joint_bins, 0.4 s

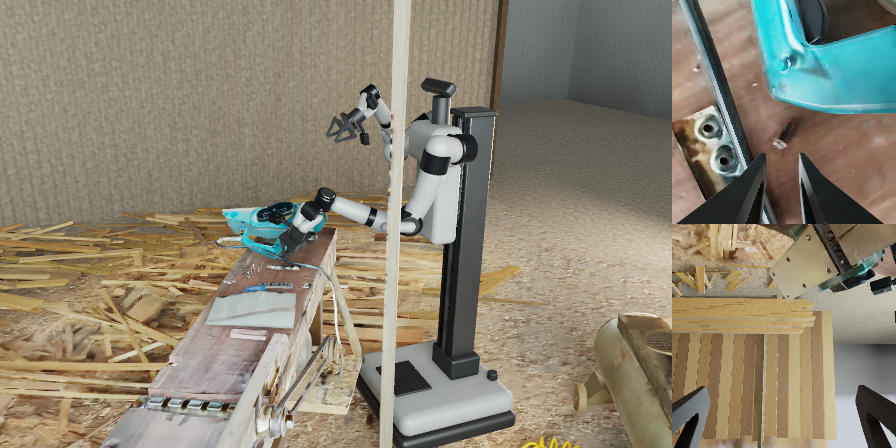R joints 40 70 119 -142 15 -69 -81, 282 -252 372, 80 0 -60, -1 100 -2, 89. L joints -2 -12 -21 -103 -75 60 -88, 527 -16 42, 23 -47 -85, -81 -58 11, 21. Camera 982 1775 818, -31 -89 -34, -94 33 0

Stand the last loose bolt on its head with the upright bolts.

128 128 128 128 128 128 128 253 126 123 129 140 135 130 143 61
